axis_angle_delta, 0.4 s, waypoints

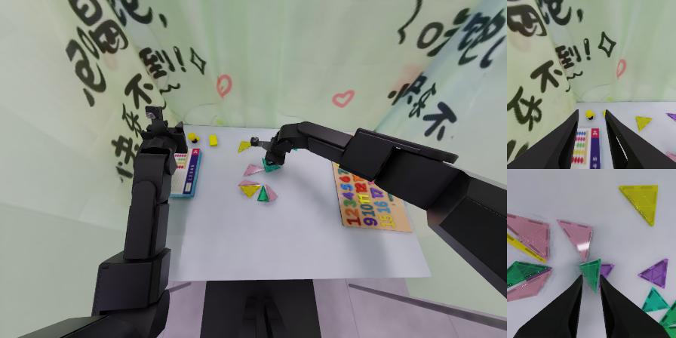R 579 -37 61, 7 27 -96, 97 -23 1, 26. L 574 266 275, 98 8 -20, 5 -99 -15, 40. Base. Camera 219 25 627, 50 1 -87, 0 -100 -1

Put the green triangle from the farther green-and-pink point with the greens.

right position: 0.2 0.5 -2.1; rotation: 0.01 -0.36 -0.93 0.3; gripper: 2.6
left position: 0.0 0.0 0.0; rotation: -0.05 1.00 -0.06 0.1; gripper: 3.9
base: 0.0 0.0 0.0
